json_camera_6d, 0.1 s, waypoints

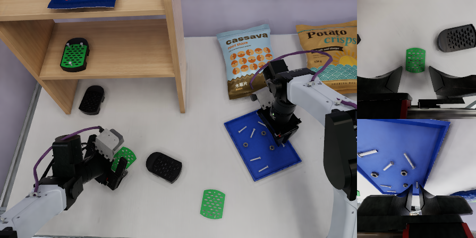R 300 61 885, 8 48 87, 89 -43 15, 18. L -185 131 885, 49 -22 84, 78 54 -32, 78. Camera 852, -8 -46 -88
{"right": {"position": [0.300, 0.061, 0.885], "rotation": [-0.446, -0.767, 0.461, 0.891, -0.430, 0.148], "gripper": 0.018}, "left": {"position": [-0.185, 0.131, 0.885], "rotation": [0.383, -0.815, -0.434, 0.780, 0.537, -0.321], "gripper": 0.078}}

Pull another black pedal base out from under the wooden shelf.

{"right": {"position": [0.301, 0.061, 0.888], "rotation": [-0.444, -0.768, 0.461, 0.892, -0.426, 0.150], "gripper": 0.000}, "left": {"position": [-0.172, 0.115, 0.894], "rotation": [0.413, -0.810, -0.417, 0.750, 0.562, -0.349], "gripper": 0.077}}
